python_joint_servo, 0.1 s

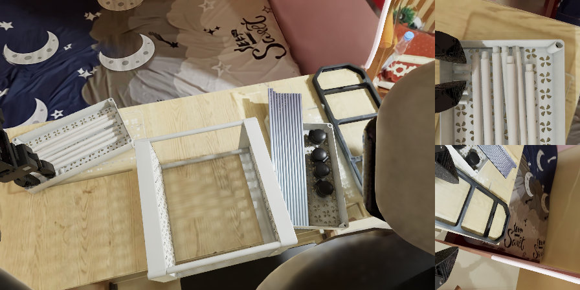R joints 4 -7 -47 -129 33 48 94, 367 -444 192, 73 32 -60, 37 -93 -4, 92. L joints -75 52 -94 -36 98 63 -2, 451 562 16, 10 3 -99, 27 -96 0, 26. Camera 82 159 767, 44 -10 -89, -21 -98 0
right.servo_j([0.077, -0.126, -0.818, -2.243, 0.568, 0.839, 1.641])
right.gripper.move(0.092)
left.servo_j([-1.309, 0.912, -1.646, -0.620, 1.703, 1.100, -0.033])
left.gripper.move(0.026)

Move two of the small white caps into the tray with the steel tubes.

left.servo_j([-1.312, 0.911, -1.646, -0.618, 1.704, 1.102, -0.031])
left.gripper.move(0.019)
